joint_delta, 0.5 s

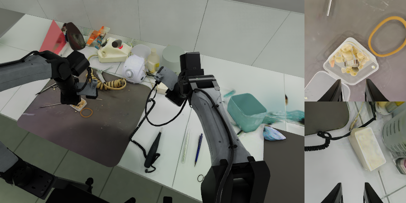R joints 28 128 116 -47 -11 -49, 476 -51 126, 35 40 -85, 93 -23 27, 24. L joints -8 105 74 -61 -10 48, 322 321 59, -1 17 -99, -84 -54 -9, 27. Camera 101 -119 720, 45 18 -88, 38 -93 0

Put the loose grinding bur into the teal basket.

R568501479586440586501 L512439566401515478499
